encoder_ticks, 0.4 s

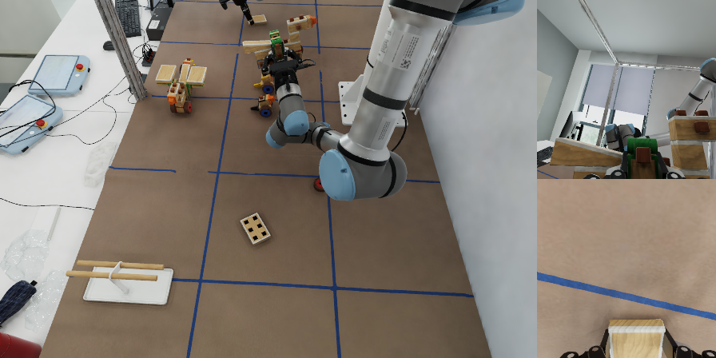R joints 62 -65 64 -93 132 2, 551 -605 15, -37 -10 -92, 27 -96 0, 63. L joints -29 -116 -78 -225 -91 -31, 397 112 332, 21 -95 24, -97 -17 18, 32. Camera 385 1124 1007, 2 -57 -82, -100 -4 0
2756,1304,2779,993,3552,2075,63,1723,725,1162,-509,1017,1699,32

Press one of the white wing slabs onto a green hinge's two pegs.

2769,1289,2839,952,3549,2064,24,1723,725,1162,-509,1017,1699,0
